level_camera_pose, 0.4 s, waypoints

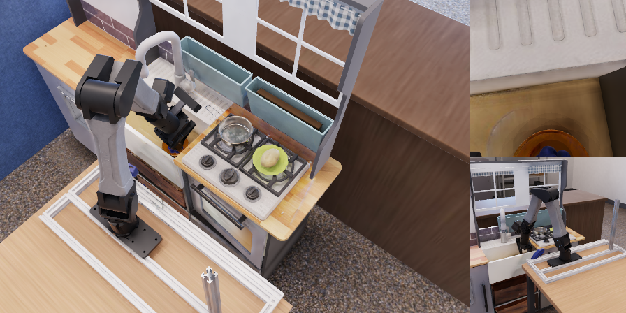R -185 1055 736, 32 90 29, 68 0 -73, 39. Camera 982, 0 84 55, 100 0 0
R454764434532590529568500427039

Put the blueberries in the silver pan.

R454763434532590530568500427035
